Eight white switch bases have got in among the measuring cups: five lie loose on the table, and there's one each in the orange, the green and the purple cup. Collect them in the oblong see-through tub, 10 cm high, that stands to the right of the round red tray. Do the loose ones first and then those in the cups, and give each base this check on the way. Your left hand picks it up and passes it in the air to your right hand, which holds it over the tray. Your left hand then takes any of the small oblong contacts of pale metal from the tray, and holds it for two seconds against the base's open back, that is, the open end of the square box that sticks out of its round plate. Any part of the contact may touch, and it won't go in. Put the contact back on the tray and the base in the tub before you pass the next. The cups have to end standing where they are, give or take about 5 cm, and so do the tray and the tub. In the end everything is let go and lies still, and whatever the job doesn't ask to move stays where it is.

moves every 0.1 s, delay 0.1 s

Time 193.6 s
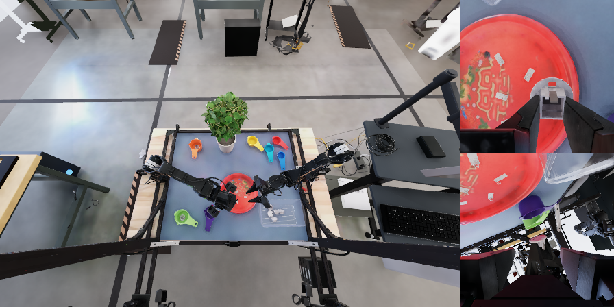C564 R523720287412535469515458411051 L499723282541591492436523427017

L523485510506515488490
L523486511506515487490
L524486510506514487490
L523486509507514487490
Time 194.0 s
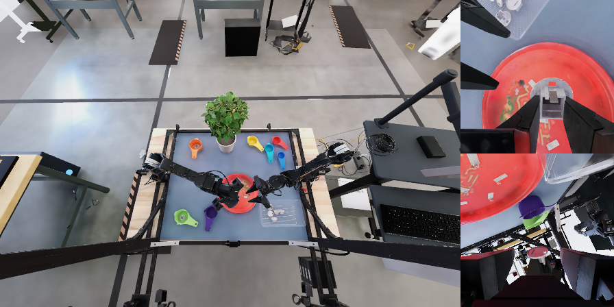C564 R523720287412535469515458411051 L508718286555583488428539443017

L522489508508514487490
L519492506508513487490
L511497503505507493490
L509500502504505494490
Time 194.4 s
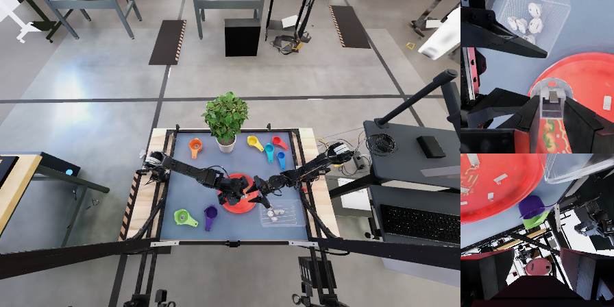C564 R523720287412535469515458411051 L516715289565575486427555460017

L510501500504506494490
L508501501503504495490
L505502500
L505504499
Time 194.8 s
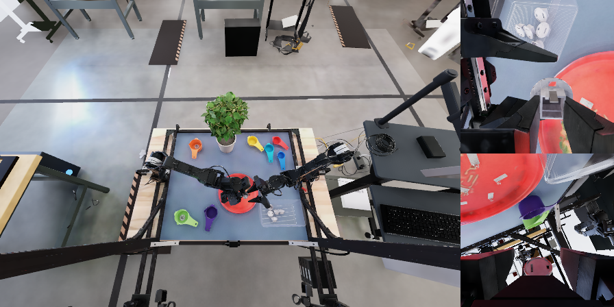C564 R523720287412535468515458411051 L519716290568572485428561466017

L504502499
L503501499
L503502499
L503501499
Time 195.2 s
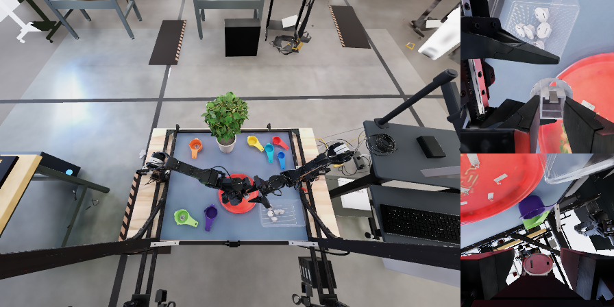C564 R523720287412535468515458411051 L520718289568572485428560466017

L503501499
L503502499
L503504499
L504503499
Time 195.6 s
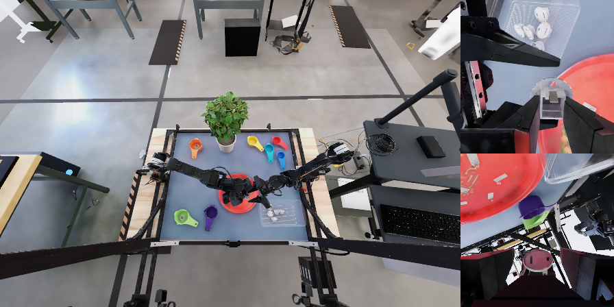C564 R523720287412535468515458411051 L521719289568572485428560466017

L503501499
hold
hold
hold
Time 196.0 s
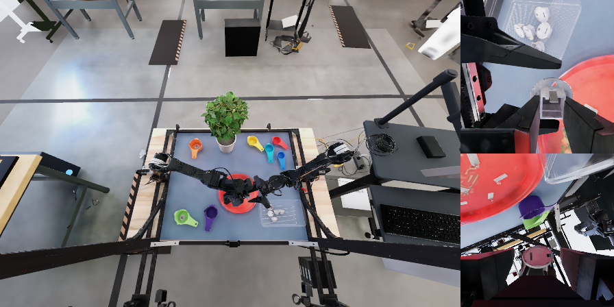C564 R523720287412535468515458411051 L522719289568572485428560466017

R500500500500500500460
R500500500500500500460
R500500500500500500461
R501500500500500500468
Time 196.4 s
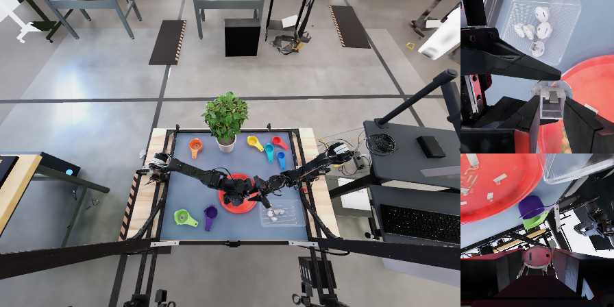C564 R523720287412535468515458411032 L522719289568572485428560466017

R500500500500500500468
R500500500500500500468
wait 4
L500500500500501501514
L500500500500500501512
L500499500500500500510
